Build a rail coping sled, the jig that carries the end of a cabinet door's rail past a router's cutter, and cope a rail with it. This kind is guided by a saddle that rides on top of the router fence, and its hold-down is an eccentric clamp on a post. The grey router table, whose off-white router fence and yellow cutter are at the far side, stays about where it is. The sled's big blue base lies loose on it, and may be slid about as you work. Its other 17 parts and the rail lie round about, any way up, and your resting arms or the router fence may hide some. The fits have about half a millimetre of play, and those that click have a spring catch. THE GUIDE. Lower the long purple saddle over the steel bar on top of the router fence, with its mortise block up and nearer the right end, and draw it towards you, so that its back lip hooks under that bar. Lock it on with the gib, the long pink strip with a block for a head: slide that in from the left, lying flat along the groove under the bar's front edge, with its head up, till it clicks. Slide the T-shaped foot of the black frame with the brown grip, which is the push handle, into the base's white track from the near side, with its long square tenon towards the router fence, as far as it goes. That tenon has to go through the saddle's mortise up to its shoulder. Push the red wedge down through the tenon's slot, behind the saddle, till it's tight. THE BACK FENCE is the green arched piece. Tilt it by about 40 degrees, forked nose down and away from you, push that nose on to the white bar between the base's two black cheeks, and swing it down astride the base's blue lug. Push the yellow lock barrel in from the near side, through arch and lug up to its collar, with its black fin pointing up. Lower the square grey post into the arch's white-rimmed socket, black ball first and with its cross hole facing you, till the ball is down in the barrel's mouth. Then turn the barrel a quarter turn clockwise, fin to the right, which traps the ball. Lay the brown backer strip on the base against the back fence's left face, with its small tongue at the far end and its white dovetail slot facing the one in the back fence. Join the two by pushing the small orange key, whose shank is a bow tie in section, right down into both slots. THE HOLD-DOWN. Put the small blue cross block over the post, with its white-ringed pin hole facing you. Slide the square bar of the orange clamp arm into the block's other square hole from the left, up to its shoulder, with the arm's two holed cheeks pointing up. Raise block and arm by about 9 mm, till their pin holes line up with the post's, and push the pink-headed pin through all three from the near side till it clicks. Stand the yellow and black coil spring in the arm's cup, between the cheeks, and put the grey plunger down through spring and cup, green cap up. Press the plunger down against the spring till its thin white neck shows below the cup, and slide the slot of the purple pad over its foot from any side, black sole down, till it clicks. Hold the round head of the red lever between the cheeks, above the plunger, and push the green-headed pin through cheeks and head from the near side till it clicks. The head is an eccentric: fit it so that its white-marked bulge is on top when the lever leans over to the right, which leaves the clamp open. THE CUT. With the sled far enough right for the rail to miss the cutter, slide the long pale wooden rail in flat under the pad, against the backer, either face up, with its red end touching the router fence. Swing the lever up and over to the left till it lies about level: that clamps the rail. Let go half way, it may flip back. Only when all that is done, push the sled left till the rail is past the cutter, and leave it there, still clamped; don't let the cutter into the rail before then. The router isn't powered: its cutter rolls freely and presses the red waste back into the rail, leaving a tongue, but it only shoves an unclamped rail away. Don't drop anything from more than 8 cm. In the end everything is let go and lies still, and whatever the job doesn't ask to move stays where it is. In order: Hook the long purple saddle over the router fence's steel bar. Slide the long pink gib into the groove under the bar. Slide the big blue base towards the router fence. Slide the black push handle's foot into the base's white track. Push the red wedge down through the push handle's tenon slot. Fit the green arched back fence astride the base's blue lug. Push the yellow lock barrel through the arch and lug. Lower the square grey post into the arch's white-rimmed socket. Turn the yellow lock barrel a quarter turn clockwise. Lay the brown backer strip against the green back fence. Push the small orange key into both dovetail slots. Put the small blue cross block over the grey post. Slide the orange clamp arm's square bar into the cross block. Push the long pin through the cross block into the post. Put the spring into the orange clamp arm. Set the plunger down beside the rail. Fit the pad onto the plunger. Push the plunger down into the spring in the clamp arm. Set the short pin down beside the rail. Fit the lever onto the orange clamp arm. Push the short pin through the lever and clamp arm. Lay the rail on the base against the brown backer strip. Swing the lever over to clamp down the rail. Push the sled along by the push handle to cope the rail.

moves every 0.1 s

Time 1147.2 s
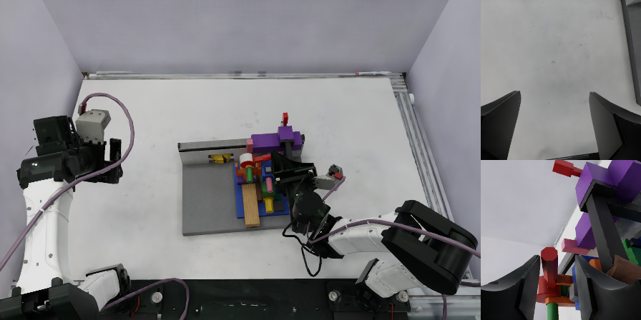C558 R524696371493502600530595500037 L417692360510577563599501484074

R497494502
R498494502
R498494502
R498495502
R498494502
R498494502
R498494502
R498495502
R498495502
R499496501
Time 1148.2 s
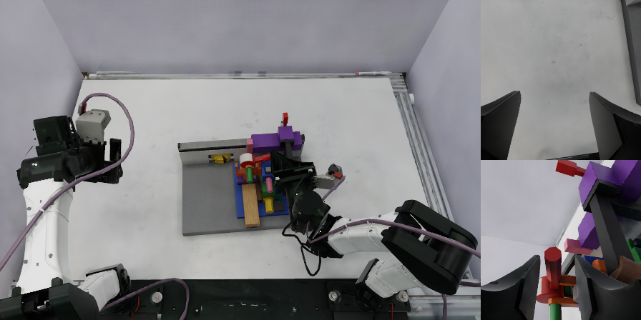C558 R524695372493501600530595501037 L417692360510577563599501484074

R499497501
R499497501
R499497501
R499497501
R499497501
R499497501
hold
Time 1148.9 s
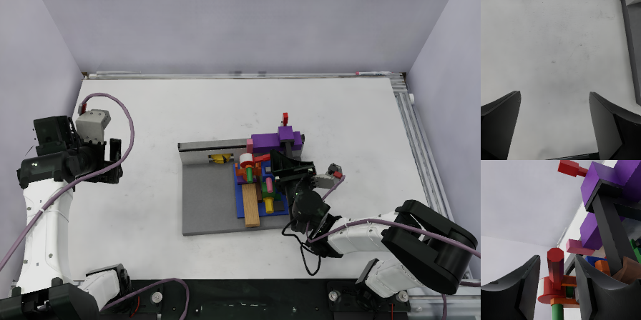C558 R524695372493501600529596501037 L417692360510577563599501484074

hold
hold
R500500500500500500462
R500500500500500500462
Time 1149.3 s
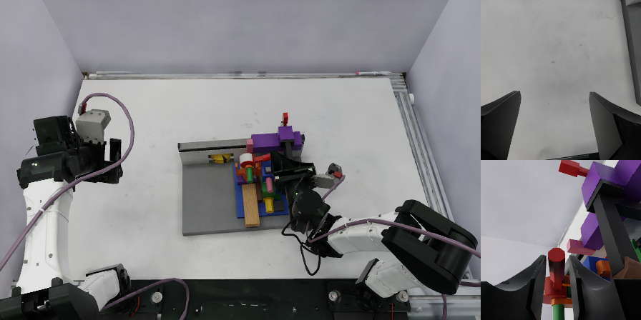C558 R524695372493501600529596501020 L417692360510577563599501484074

R500500500500500500475
R500500500500500500485
R500500500500501500485
R500500500500500500485
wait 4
R500498500500500497490
R499496500500500494490
R497492500500500487490
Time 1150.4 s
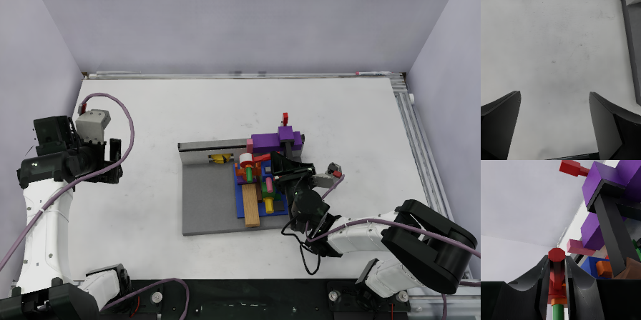C558 R523694372493501600531595501016 L417692360510577563599501484074

R495488500501500481490
R494485499501500477490
R494484498502501475490
R494484498502501474490
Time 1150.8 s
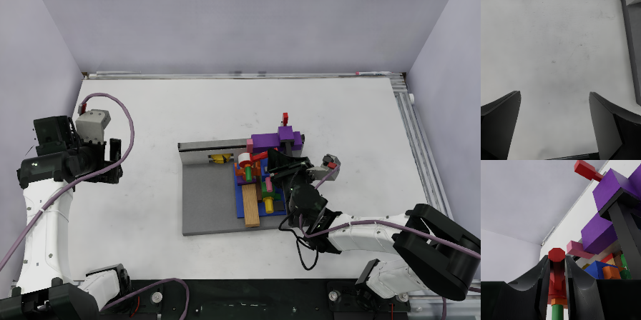C558 R522691373492501600546589503016 L417692360510577563599501484074

R493484498502501473490
R492485498502501473490
R491486498502501473490
R491487497502501473490
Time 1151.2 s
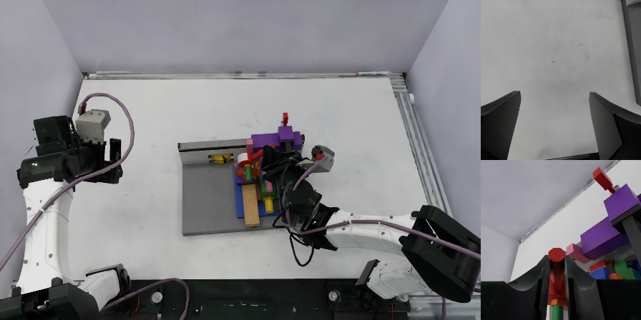C558 R518687373492501600568573505016 L417692360510577563599501484074

R491487497501501473490
R490489497501501473490
R488490497501501474490
R487491497502501474490
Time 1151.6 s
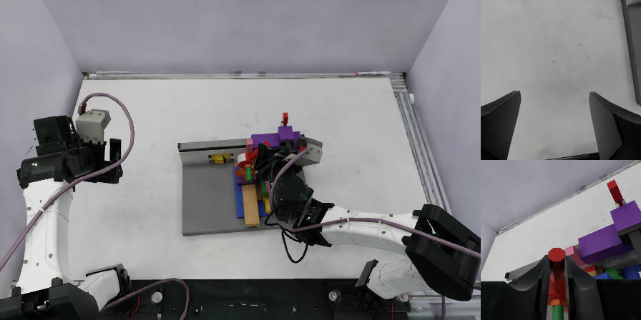C558 R515684372492501600584554506015 L417692360510577563599501484074

R487492497502501474490
R487493497502501473490
R486494497502501473490
R486495497501501473490
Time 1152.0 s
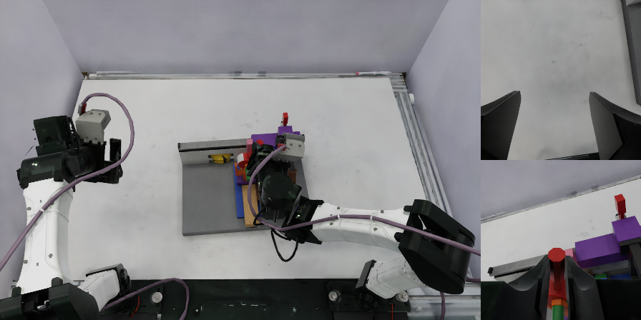C558 R510682372493501600594533506016 L417692360510577563599501484074

R486496497501501473490
R485498497501500473490
R485499497501500473490
R485500496501500472490
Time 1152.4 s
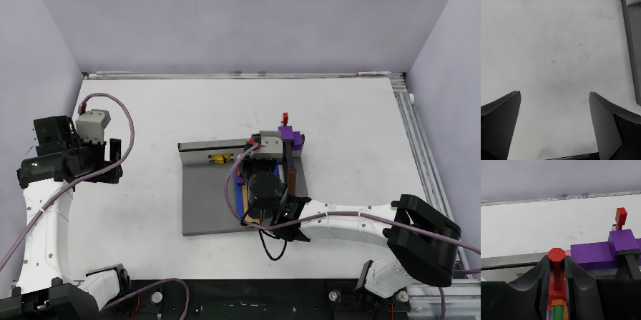C558 R506681372494501600599510506016 L417692360510577563599501484074

R484501496501500472490
R484502496501500472490
R484504496501500472490
R484505496501499472490
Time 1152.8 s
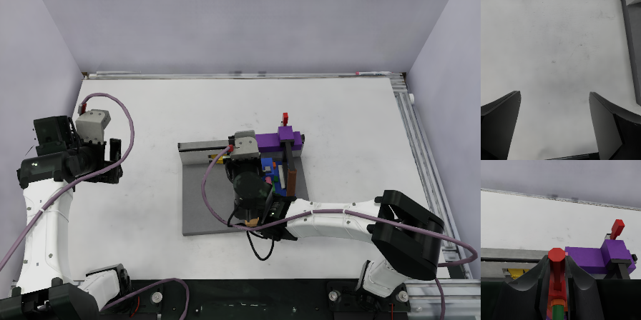C558 R501681372494501600599486506016 L417692360510577563599501484074

R484506496501499472490
R485507496501499472490
R485508496501499472490
R485510496501499471490
